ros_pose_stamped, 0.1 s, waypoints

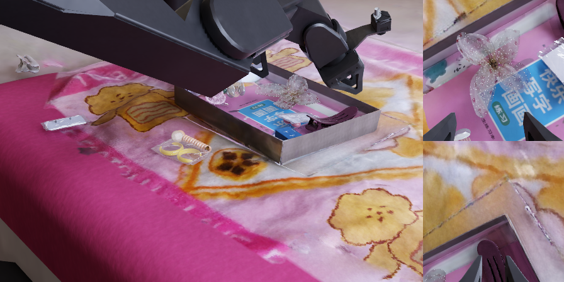R 708 -78 95, 66 -3 -75, -39 -87 -31, 19. L 645 101 91, 53 -21 -82, -46 -88 -8, 57. Camera -71 -758 491, 51 73 -45, 82 -58 0
right_pose: {position: {x: 0.7082, y: -0.0780, z: 0.0954}, orientation: {x: -0.904, y: 0.243, z: -0.344, w: 0.077}}
right_gripper: {position: 0.0190}
left_pose: {position: {x: 0.6445, y: 0.1012, z: 0.0915}, orientation: {x: 0.924, y: -0.238, z: 0.296, w: 0.035}}
left_gripper: {position: 0.0569}

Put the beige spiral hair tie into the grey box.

right_pose: {position: {x: 0.7053, y: -0.0752, z: 0.0908}, orientation: {x: -0.905, y: 0.242, z: -0.342, w: 0.075}}
right_gripper: {position: 0.0200}
left_pose: {position: {x: 0.6440, y: 0.1049, z: 0.0904}, orientation: {x: 0.926, y: -0.235, z: 0.295, w: 0.032}}
left_gripper: {position: 0.0580}
